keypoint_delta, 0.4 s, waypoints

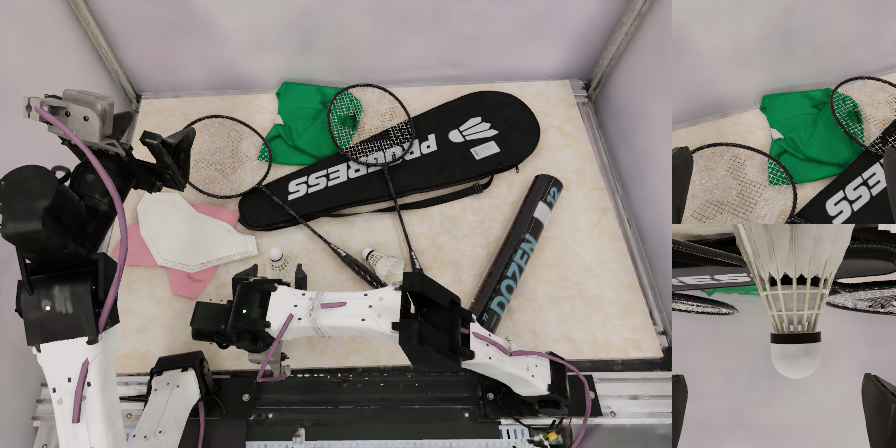R -142 835 359, 3 76 65, -100 1 3, 75. L -251 482 414, 29 -8 96, 96 3 -28, 86. Camera 953, -3 88 48, 100 4 0

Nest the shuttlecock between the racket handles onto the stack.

R547463506498530450519505501 L500500500504500499496499501
